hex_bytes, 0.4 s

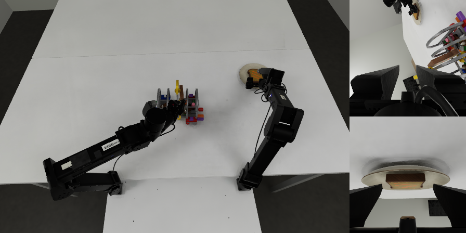R 437 870 695, 4 65 76, -100 -2 7, 88. L 12 641 410, 58 26 77, -38 92 -2, 32. Camera 908, -2 87 49, 100 2 0

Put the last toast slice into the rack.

7FA7EE8017FA803804000800800800800800800A0F
